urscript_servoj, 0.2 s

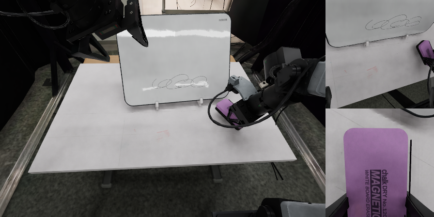R joints -10 83 49 -38 -12 -38, 299 -328 60, 32 14 -94, 49 -87 4, 50. L joints -41 111 128 -78 7 -42, 325 1 283, 29 -41 -86, -8 -91 40, 98. Camera 28 -69 462, 60 -4 -80, -4 -100 2
servoj([-0.1713, 1.4559, 0.8541, -0.6621, -0.2015, -0.6661]) # right
rq_move(124) # right
servoj([-0.7113, 1.9302, 2.2299, -1.3572, 0.1225, -0.7261]) # left
rq_move(1) # left

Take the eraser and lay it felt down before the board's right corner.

servoj([-0.1794, 1.5013, 0.7815, -0.5631, -0.1709, -0.6957]) # right
rq_move(137) # right
servoj([-0.7126, 1.9351, 2.2267, -1.3559, 0.1224, -0.7280]) # left
rq_move(0) # left
